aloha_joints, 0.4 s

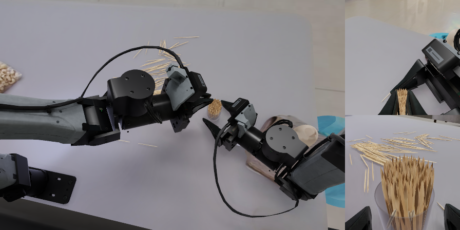R joints 54 129 31 87 -1 0, 262 -34 23, 56 81 -19, 82 -57 0, 68. L joints -57 100 43 36 2 -1, 254 -4 118, 48 -81 -35, -86 -52 2, 10. Camera 47 -9 550, 34 16 -93, 19 -98 -10
[-0.994, 1.745, 0.758, 0.625, 0.039, -0.009, 0.10, 0.942, 2.250, 0.542, 1.517, -0.023, 0.001, 0.69]

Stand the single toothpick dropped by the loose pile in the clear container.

[-0.999, 1.389, 0.752, 0.136, 0.009, 0.001, 0.11, 0.943, 2.197, 0.540, 1.503, -0.022, 0.003, 0.70]
